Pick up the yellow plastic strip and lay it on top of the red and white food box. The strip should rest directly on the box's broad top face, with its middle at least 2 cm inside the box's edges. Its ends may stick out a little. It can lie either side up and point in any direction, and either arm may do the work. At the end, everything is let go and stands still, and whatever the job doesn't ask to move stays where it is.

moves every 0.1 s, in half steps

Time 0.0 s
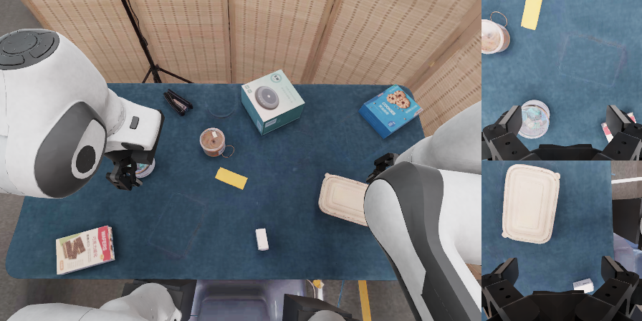C569 R572639281499600497489497401085e556552166 L448636301502600500488500401085e434552183

L525516508500504500489
L548530516500506500489
L571548523500510500490
L587564524497510501500
L587572524496508500500
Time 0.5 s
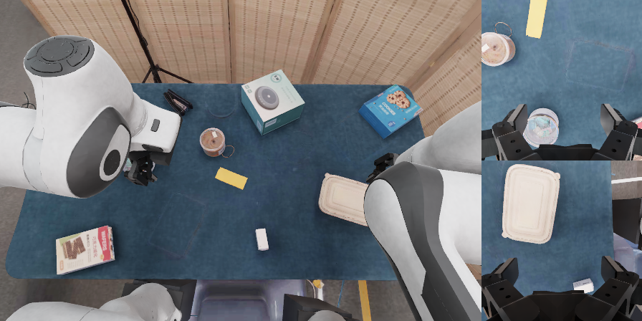C569 R572639281499600497489497401085e556552166 L456640304501600502482502402074e434550187

L585576523494506499500
L582576524494506499500
L579574522496506498500
L576574523496506498500
L577576521496506498500
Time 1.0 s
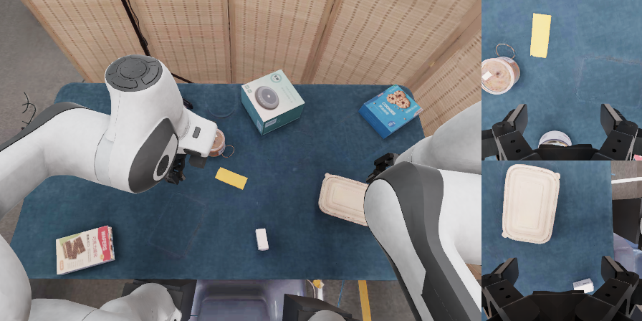C569 R572639281499600497489497401085e556552166 L469652308500600502475502403074e436546200

L573576519496506498500
L572580521495506497500
L572584521494506499500
L570582522494504499500
L566588520496504500500
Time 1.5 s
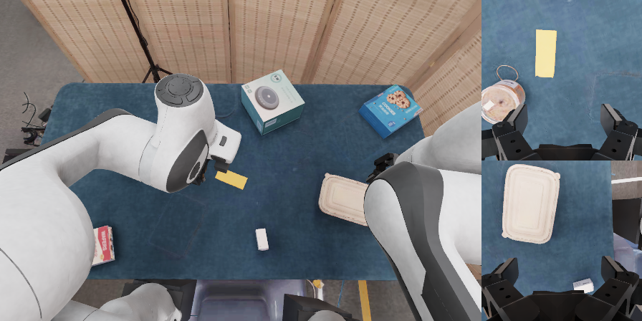C569 R572639281499600497489497401085e556552166 L480665311500600501469501405074e441544215

L563592521496506500500
L557592520496506500500
L549596518497506501500
L545596518497508501500
L538594517498508504500
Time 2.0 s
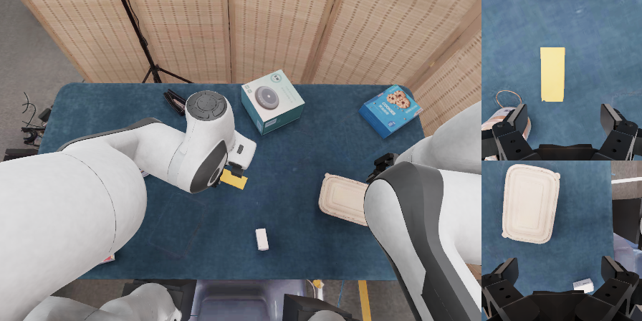C569 R572639281499600497489497401085e556552166 L489681313502600500464501407074e446545231

L529572513498506504500
L523564512
L519554512
L515548510
L514544507
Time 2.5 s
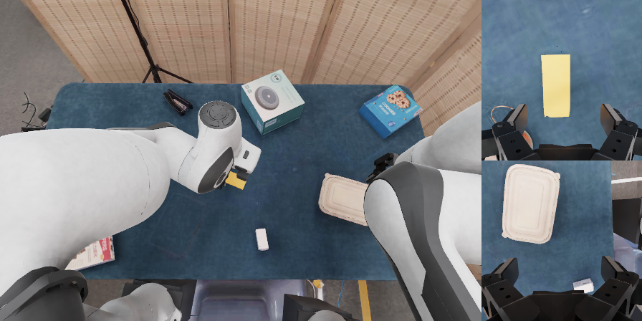C569 R572639281499600497489497401085e556552166 L492691315501600500461500408074e450548242

L512540506
L511538505501500503500
L511534505
L509532505
L509532505
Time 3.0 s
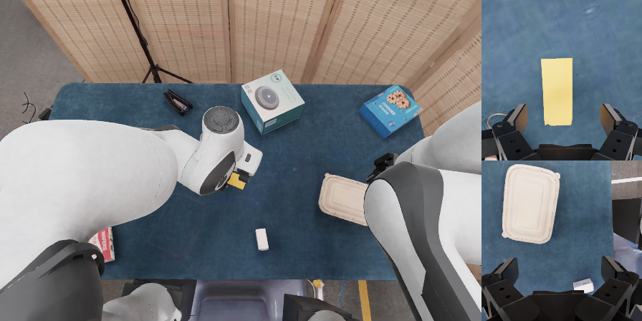C569 R572639281499600497489497401085e556552166 L493695315501600500461500408074e451550246

L508530506499500502500
L505524507
L505520507
L504516506
L502514505
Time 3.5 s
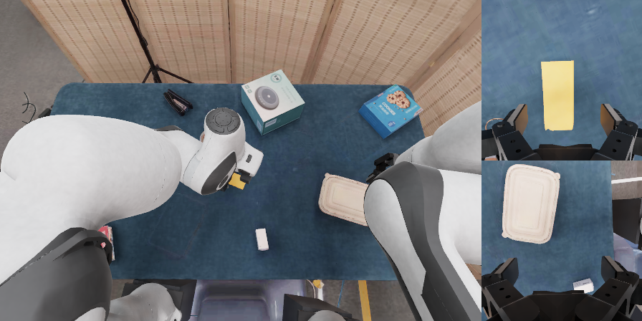C569 R572639281499600497489497401085e556552166 L494697315501600499461500408074e452551248

L502512505
L502512505
L502512505
L501510503
L501506503
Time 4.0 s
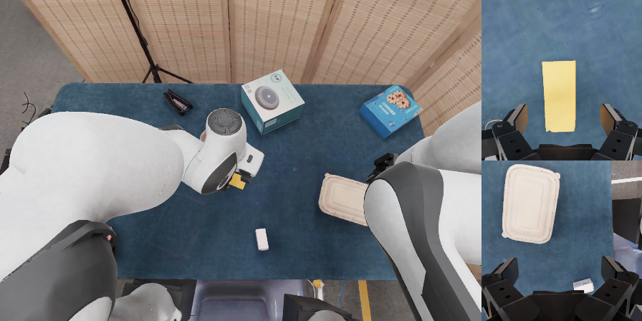C569 R572639281499600497489497401085e556552166 L494699315501600499461500408074e452552250

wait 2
L500496500
L498496499
L498496499
L498496499
L499496497
L499496497
L499496497
L499496497
L499496497
L499496497
L498496499
L498496499
L496498498
L497498496
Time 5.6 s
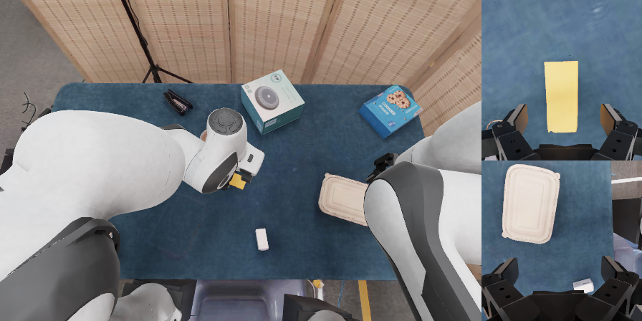C569 R572639281499600497489497401085e556552166 L494699316501600500461500408074e452552250

L497500496
L497500496
L497500496
L496518500
L495532502499498502500
L495542506
L500540509
L506544510
L508544511
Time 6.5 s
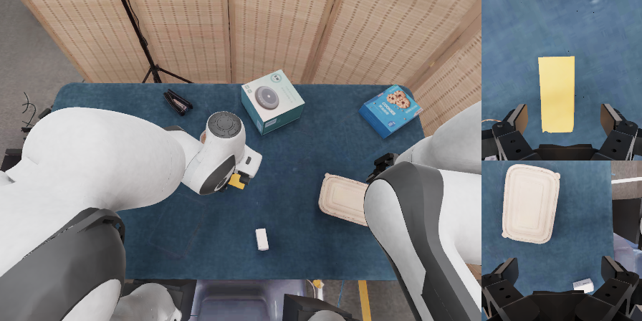C569 R572639281499600497489497401085e556552166 L492702315499600499462499408074e453553252

L510544512
L512542513501498498500
L511540514
L511538514
L511538517
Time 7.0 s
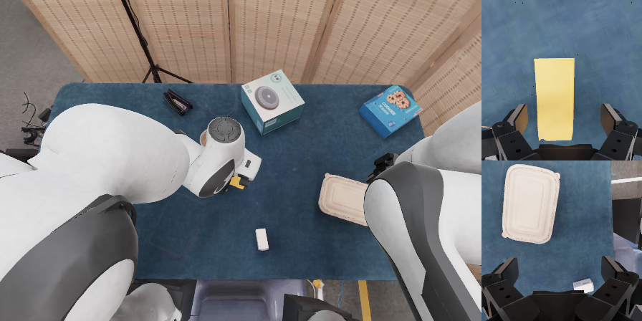C569 R572639281499600497489497401085e556552166 L492706315499600499462499407074e454555255

L511532517
L511526517
L511522517
L511520517
L511518517
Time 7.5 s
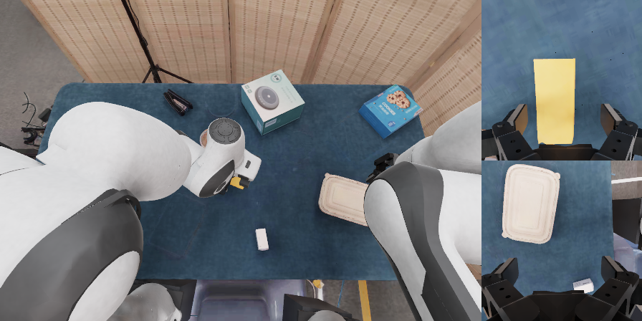C569 R572639281499600497489497401085e556552166 L492708315499600499463499407074e455556257

L510518516
L509518513
L506516510
L504510505
hold
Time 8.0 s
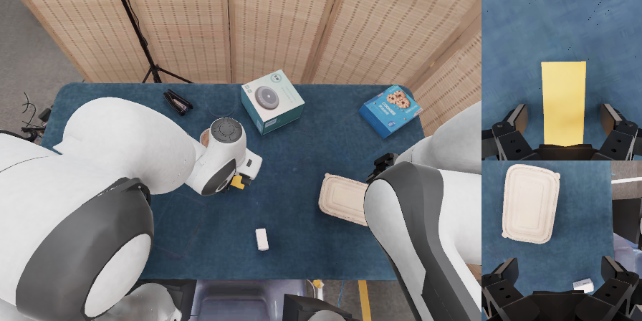C569 R572639281499600497489497401085e556552166 L494711317500600499463499407074e456558260

L500496500
L498492499
L498492499
L496492498
L497492496
L497492496
L497492496
L497494496
L497494496
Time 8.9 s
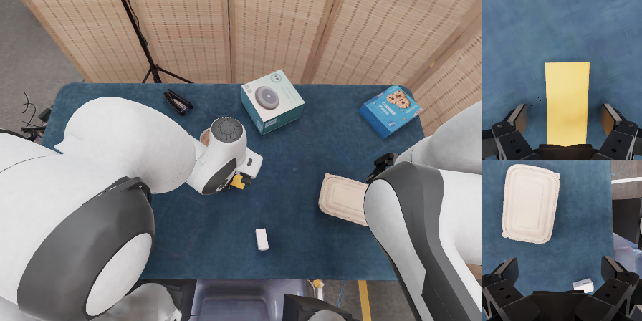C569 R572639281499600497489497401085e556552166 L494710318500600500463500407074e456558260

L496498494
L496500494
L496500494
L498500495
hold
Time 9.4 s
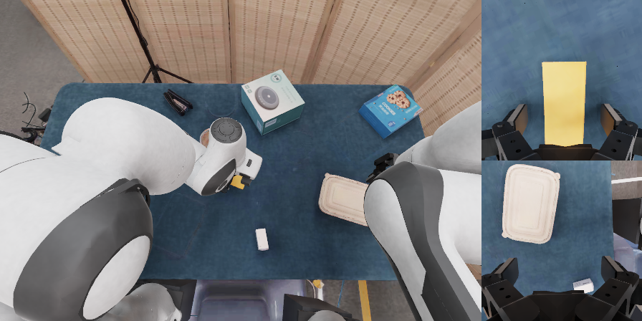C569 R572639281499600497489497401085e556552166 L494710317500600500463500407074e456557260

hold
hold
L500500500500500500460
L500500500500500500460
L500500500500500500460
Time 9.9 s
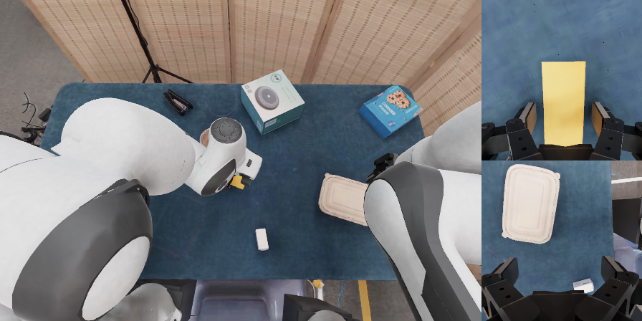C569 R572639281499600497489497401085e556552166 L493710317500600500463500407050e456557259

L500500500500500500460
L500500500500500500460
L500502500500500500461
L500502500500500500461
L500502500500500500461
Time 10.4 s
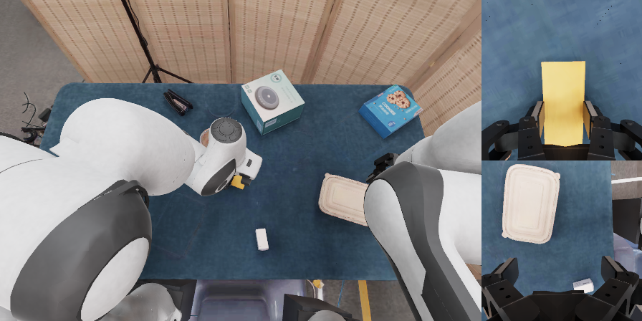C569 R572639281499600497489497401085e556552166 L493710317500600500463500407039e455557258

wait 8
L494472499
L488442496
L454418485
L421400471
L401412461497496496490
L394430453498492495490
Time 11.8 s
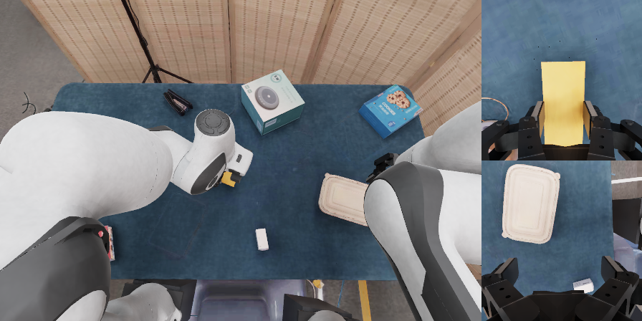C569 R572639281499600497489497401085e556552166 L484698315498600500465499406039e450551248

L398448450498490495490
L433468459498494495490
L437478461498492495490
L433480464496488494490
L420480463496486494490
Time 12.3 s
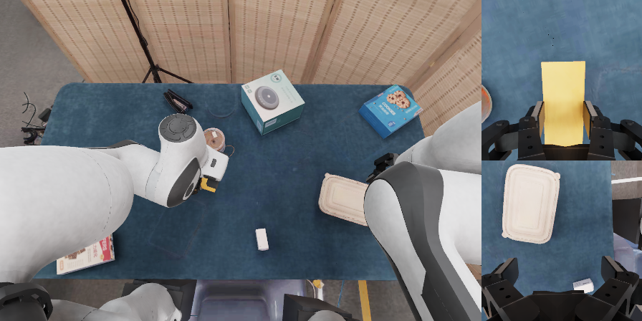C569 R572639281499600497489497401085e556552166 L469693308499600499472499404039e444546235

L436482472498490495490
L432480470498490495490
L430480466498488495490
L419480461498486495490
L437482470498490495490
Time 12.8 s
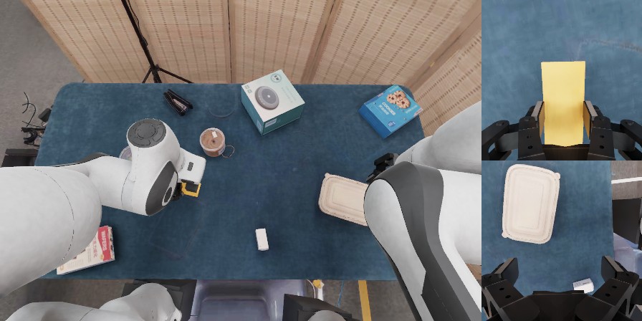C569 R572639281499600497489497401085e556552166 L456691303499600498481498402039e441544228

L433484468499490493490
L430484466499488493490
L419484461499486493490
L437486470499490493490
L434486466501490494490
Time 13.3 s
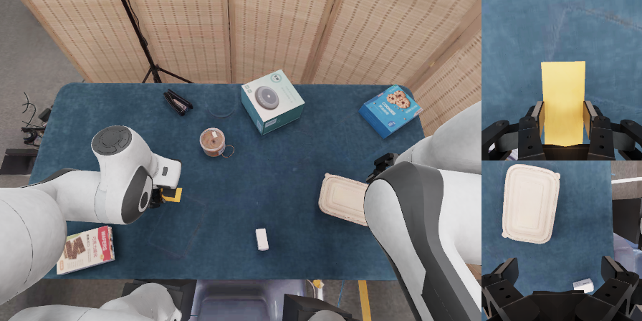C569 R572639281499600497489497401085e556552166 L443690298501600496490496401039e438544221

L431486464501490494490
L420488459500488496490
L436488467500492496490
L431488467502492496490
L426490464501490498490
